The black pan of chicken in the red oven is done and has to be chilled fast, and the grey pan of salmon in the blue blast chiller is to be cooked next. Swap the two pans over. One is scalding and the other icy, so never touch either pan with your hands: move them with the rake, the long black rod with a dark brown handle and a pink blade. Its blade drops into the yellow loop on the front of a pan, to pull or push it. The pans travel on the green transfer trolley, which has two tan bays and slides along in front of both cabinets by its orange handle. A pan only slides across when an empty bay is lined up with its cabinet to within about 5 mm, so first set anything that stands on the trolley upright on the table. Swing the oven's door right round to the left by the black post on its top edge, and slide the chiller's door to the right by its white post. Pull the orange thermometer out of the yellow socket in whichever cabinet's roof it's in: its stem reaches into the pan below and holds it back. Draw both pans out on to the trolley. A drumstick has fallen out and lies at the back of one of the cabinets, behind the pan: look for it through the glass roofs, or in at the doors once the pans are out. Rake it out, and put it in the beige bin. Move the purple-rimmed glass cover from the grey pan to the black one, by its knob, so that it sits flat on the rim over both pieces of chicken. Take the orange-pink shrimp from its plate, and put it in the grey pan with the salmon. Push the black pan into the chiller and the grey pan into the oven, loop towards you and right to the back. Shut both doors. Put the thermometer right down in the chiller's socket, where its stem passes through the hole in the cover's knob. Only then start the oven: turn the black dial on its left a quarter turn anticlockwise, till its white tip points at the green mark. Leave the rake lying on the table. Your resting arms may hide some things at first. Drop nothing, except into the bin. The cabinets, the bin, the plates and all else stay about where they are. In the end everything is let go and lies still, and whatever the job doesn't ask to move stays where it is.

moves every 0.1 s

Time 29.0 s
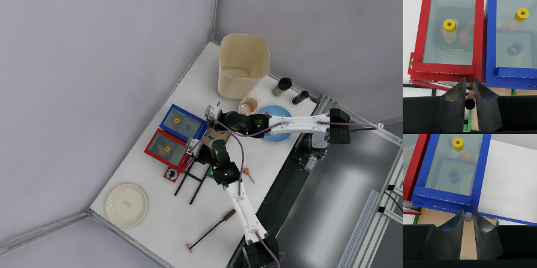C580 R505710302417549525529501596014 L487712269421550535541501591012

R518501532500509500490 L531503476500516500500
R522502538500511500490 L532502469498518501500
R524502541500512499490 L525502473498517502500
R526503545500513498490 L520502473498518502500
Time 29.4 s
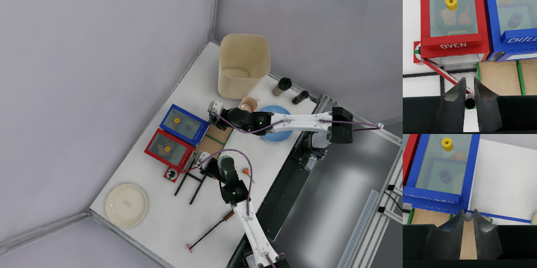C580 R507710306417548528532501595014 L497712258427551546553500585012

R526503546500514498490 L517501473500520502500
R525503543500514498490 L515501475500519501500
R526503546500515498490 L513502473500521500500
R528503548500516499490 L509501472499523500500
